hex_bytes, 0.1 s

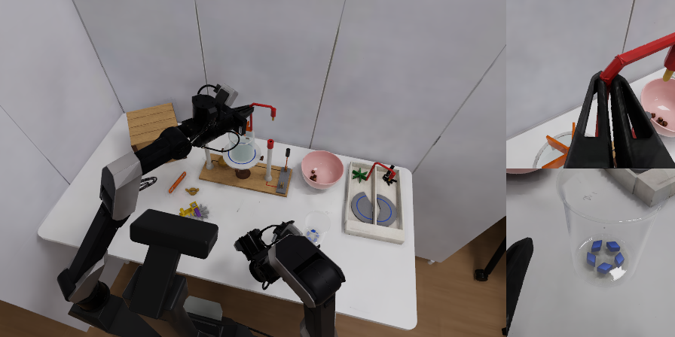R 149 869 392, 71 28 65, 67 0 -74, 97. L -10 627 669, 69 17 70, 71 -1 -70, 7. Camera 965, 0 81 59, 100 0 0

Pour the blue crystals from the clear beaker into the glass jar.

7E17FE88E7FF7FB7F10007977F980880B803803FFF
